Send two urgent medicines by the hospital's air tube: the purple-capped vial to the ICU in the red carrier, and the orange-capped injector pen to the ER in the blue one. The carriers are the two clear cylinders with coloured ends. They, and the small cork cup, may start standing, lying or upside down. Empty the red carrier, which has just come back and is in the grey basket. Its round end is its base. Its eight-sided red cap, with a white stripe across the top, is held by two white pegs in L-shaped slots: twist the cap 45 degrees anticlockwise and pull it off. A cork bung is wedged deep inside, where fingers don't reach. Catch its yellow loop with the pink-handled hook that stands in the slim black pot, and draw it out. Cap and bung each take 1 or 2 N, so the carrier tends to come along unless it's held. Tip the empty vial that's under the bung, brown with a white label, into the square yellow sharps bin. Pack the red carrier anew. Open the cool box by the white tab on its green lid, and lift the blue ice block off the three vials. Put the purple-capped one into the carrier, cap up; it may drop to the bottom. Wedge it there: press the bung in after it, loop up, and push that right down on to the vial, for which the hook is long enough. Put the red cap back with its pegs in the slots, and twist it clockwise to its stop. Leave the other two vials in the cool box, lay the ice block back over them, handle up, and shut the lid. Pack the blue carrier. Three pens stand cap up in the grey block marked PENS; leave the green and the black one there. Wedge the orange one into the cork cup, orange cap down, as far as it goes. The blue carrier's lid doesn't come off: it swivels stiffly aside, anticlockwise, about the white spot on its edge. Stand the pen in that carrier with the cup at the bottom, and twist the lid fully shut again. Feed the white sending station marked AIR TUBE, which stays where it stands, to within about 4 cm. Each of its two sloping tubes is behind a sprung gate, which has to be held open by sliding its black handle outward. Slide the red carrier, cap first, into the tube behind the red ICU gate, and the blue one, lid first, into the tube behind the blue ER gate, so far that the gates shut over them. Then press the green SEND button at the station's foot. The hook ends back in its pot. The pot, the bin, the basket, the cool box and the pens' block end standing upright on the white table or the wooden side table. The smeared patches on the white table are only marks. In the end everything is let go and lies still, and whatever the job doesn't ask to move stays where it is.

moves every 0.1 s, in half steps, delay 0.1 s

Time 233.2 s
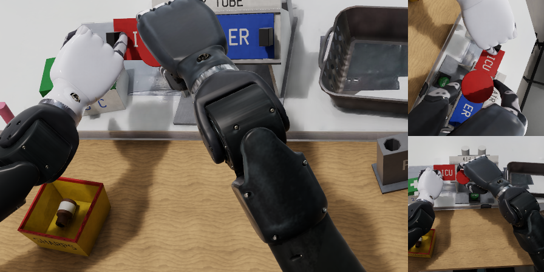C550 R458621387462572559470431566042e506645303 L428643410461549578575467558088e374635328

R498494501
R501496502
R501498502
hold
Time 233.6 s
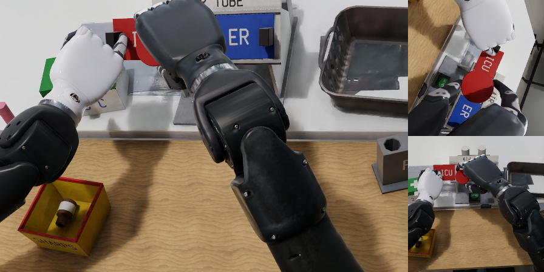C550 R458620387461571559470430565042e505645303 L428643410461549578575467558088e374635328

hold
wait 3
R499500503501502497490
R496502505500504496490
R494504506500504496490
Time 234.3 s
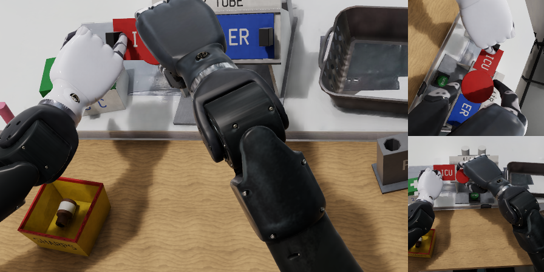C550 R458620388463571560470430565042e505645303 L428643410461549578575467558089e374635328

R495508507
R499510510
R501510511
R501510511
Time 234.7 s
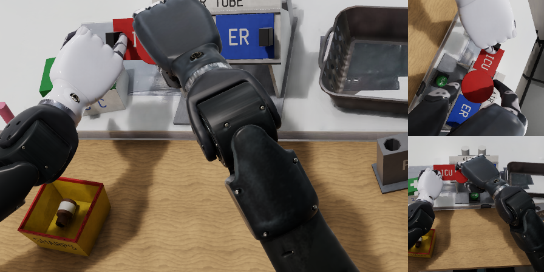C550 R457622389465572560469431565042e504644303 L428643410461549578575467558089e374635328

R501510511
R502510512
R504510511
R503508510
